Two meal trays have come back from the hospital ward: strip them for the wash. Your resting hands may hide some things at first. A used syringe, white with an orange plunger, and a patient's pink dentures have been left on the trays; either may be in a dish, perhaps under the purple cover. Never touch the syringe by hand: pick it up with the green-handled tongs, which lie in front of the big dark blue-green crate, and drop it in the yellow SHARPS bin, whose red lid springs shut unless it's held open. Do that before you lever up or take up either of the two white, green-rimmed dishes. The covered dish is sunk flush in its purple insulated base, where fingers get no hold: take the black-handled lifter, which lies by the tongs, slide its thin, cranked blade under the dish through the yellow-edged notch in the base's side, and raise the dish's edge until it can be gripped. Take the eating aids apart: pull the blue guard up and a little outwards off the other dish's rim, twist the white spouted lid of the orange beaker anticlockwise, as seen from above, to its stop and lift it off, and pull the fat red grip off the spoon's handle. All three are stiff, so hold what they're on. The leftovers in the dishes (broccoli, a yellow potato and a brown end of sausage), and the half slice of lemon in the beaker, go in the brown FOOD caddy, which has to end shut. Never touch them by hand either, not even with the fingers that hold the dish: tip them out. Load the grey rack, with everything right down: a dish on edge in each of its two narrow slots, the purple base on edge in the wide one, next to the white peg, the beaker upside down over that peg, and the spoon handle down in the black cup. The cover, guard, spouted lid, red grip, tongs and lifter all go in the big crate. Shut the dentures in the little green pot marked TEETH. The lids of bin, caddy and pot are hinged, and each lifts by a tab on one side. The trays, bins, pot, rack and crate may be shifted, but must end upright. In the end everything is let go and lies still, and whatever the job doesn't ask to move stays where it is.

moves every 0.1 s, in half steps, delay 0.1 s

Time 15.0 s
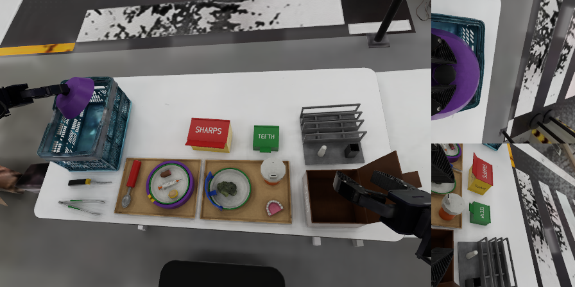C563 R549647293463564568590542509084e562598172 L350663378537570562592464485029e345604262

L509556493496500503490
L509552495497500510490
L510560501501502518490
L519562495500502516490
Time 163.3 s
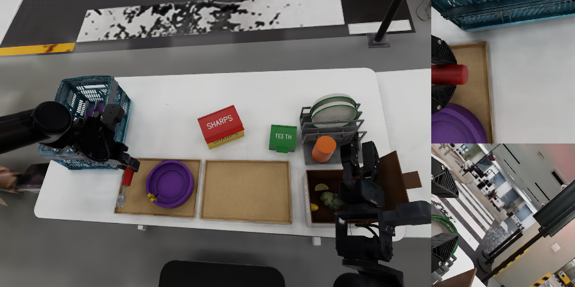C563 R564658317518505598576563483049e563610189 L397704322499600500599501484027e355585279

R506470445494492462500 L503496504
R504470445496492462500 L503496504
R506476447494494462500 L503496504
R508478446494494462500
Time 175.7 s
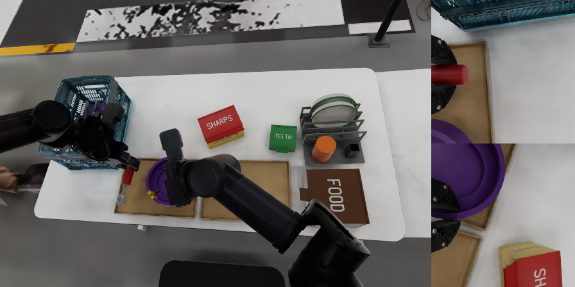C563 R451701314490592538597500524011e525631247 L397703322500600500599500484027e355585279

hold
hold
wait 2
R526486500510494497490
R553472502519490495490
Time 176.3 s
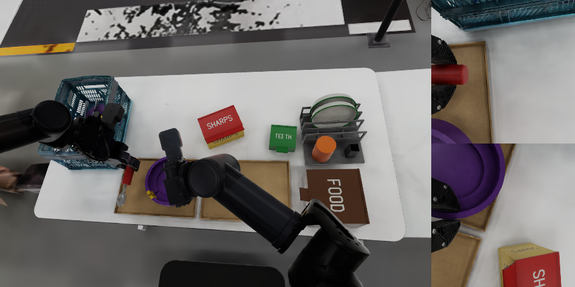C563 R451699314490591539597500525011e527631247 L397703322500600500599500484027e355585279

R571468500523488495490
R542482494514492498490
R542480494514492498490
R552474496519490495490
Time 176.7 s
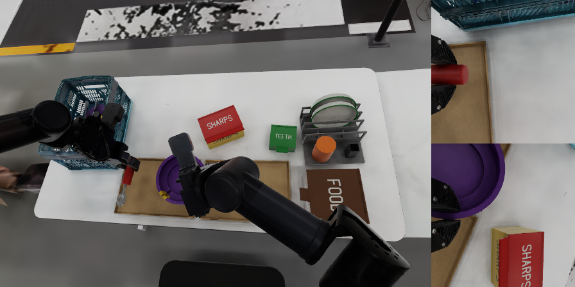C563 R461694315489586550595494531011e539628242 L397703322500600500599500484027e355585279

R573470499523490493490
R540482494512492498490
R542480496514492496490
R555470500519488495490
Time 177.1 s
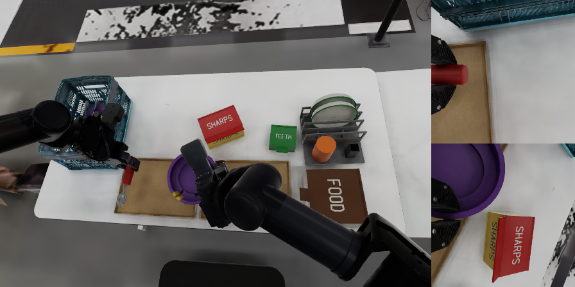C563 R472688315487578561592487537011e552622236 L397703322500600500599500484027e355585279

R571470500521488493490
R567470502523488493490
R565468505525488492490
R559474503521488491490
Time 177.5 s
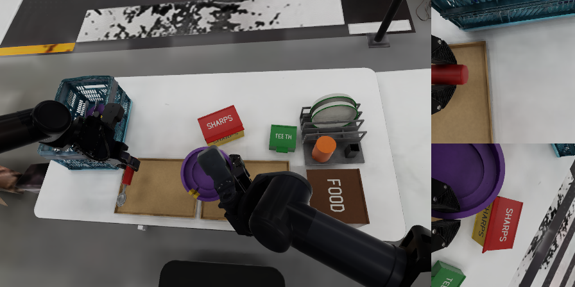C563 R485681317485567573588475541011e563613230 L397703322500600500599500484027e355585279

R557476506521488489490
R559470514523486489490
R552478511519490491490
R553478516521490489490 L512498500508490497490
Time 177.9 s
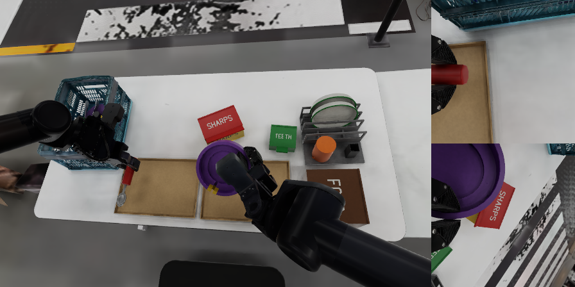C563 R494675320482557580583464544011e571604225 L397703322500600500599500484027e354585279

R556476522522488487490 L524494498517480493490
R553482518518492487490 L525496488515482492490
R550482521518490487490 L530496485515484490490
R553476529524486486490 L533494493519478491490
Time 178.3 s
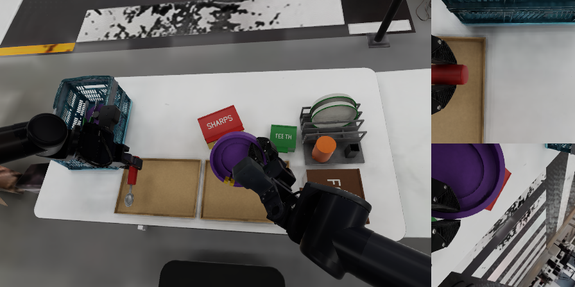C563 R503670324479546587576452544011e575597222 L401702323503599511600498495027e349586275

R552482525518492487490 L527496488513484492490
R550486525518492485490 L536490485513482490490
R550476535524488482490 L541482492517474489490
R547484530518494485490 L538486484511484490490
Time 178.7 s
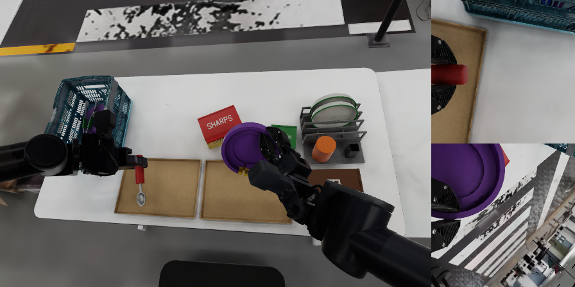C563 R511664330475534591567439541011e577593221 L407700323505597524599492510027e344589270

R547484530518492485490 L544482483508482489490
R550474535526488482490 L551470492512472486490
R549484529518494485490 L547478487508482489490
R546486526516494486490 L548476485504484489490
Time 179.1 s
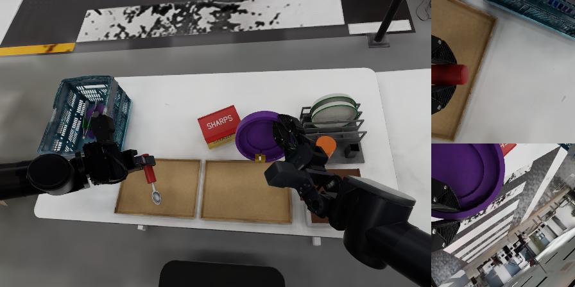C563 R520660336471522593557426535011e577592222 L416695321509594533595482525027e343594268

R545478528522490483490 L555468490506478487490
R548482527518494485490 L559468487506482485490
R554480526520494483490 L554468484504480483490
R559474530525490476490 L555462488503472479490
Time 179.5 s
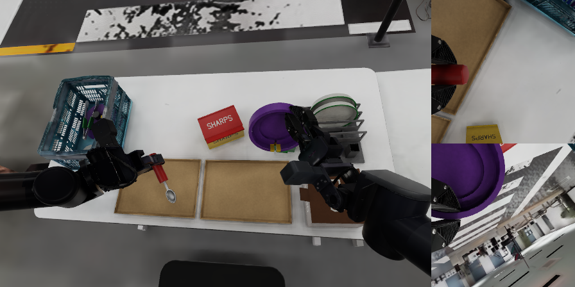C563 R527656340466513593546416529011e577592222 L425689320511592539588473539027e346598267

R575476527526492470490 L557458488500472476490
R576476523524494470490 L545462489498474474490
R578482511522496469490 L527468494494474471490
R579484504519496467490 L520470497491476469490
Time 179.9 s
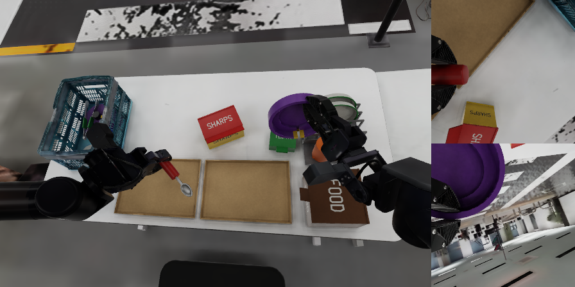C563 R538653344462506592528406517011e577592224 L434682318519589541575460553027e347601266

R582490492517498463490 L507470503491476469490
R579492488515502465490 L507472503492478471490
R553496490511502476490 L500482502493484483490
R543502492507500481490 L500492500497494492490
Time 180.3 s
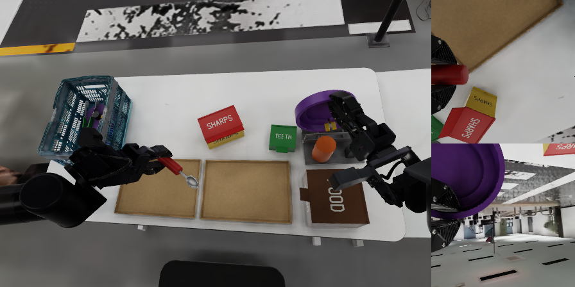C563 R551651343461504592506400507011e578589223 L436678318530587539556451566027e343603262

R542504494507500481490
R548502495507502481490
R532498497506502489490
R521506503503502493490
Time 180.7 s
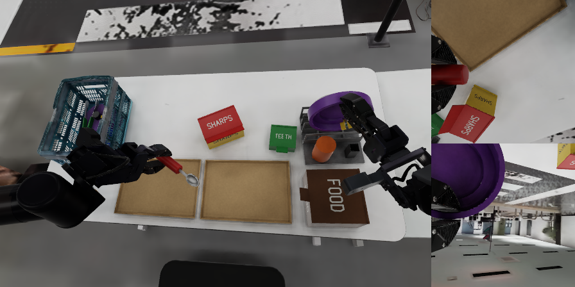C563 R558652341461504592493400502011e578589223 L436677318531587538554450568027e343603261

R511512508
R509514509
R509512509
R511512508502500498490
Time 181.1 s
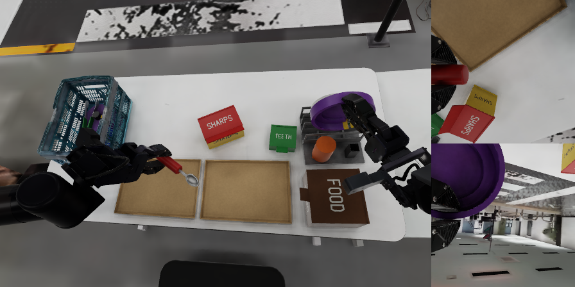C563 R559654342461504592492400502010e577591224 L436677318531587538554450568027e343603261

R509510509
R511508506
R509502505
R508500501
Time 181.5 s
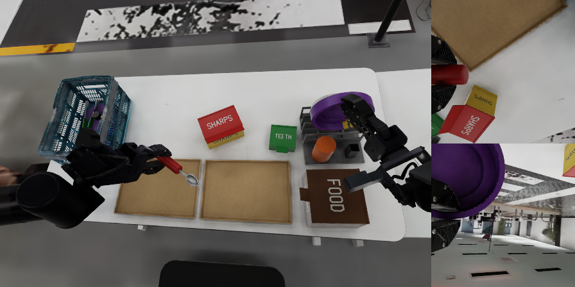C563 R559656344461504592492400501010e576593226 L436677318531587538554450568027e343603261

R508498501
R506498499
R506498501
R506498499
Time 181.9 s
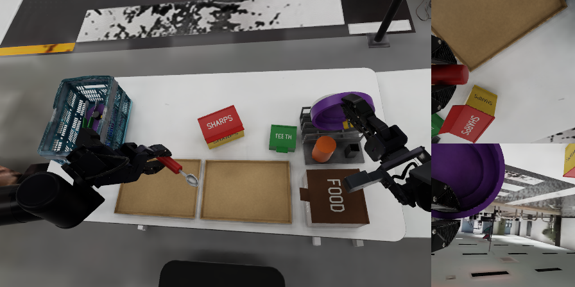C563 R560657344461504592492400501010e576594226 L436677318531587538554450568027e343603261

R506498499
hold
hold
hold
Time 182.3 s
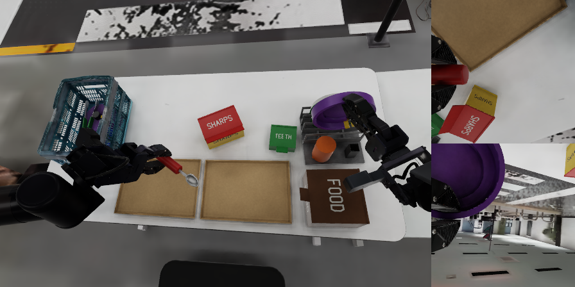C563 R560656344461504592491400501010e576594226 L436677318531587538554450568027e343603261

hold
R502506500502500498490
R502510502
R500518502
R498516502
R498522500
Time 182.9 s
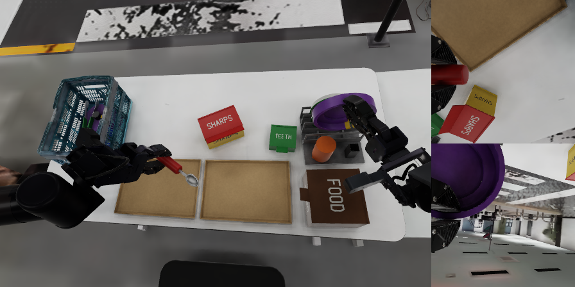C563 R561659344461504592490400500010e574596227 L436677318531587538554450568027e343603261

R498526500
R498534500
R500538502
R500526502
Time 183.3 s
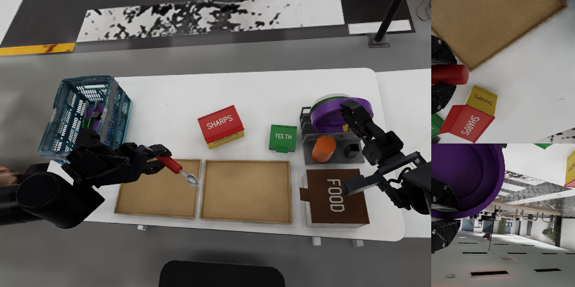C563 R561665344461504592490400500010e572600229 L436677318531587538554450568027e343603261

R500522502
R500522502
R496526503
R498516502
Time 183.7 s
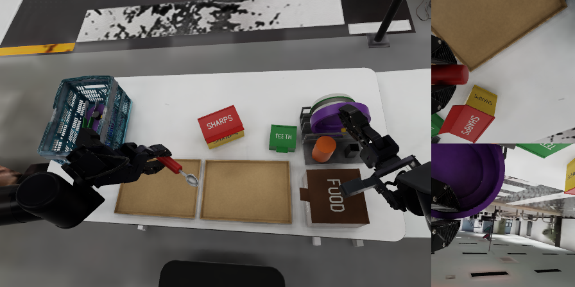C563 R561669344461504592490400500010e570604231 L436677318531587538554450568027e343603261

R500512502
R500512502
R498516500
R498514500
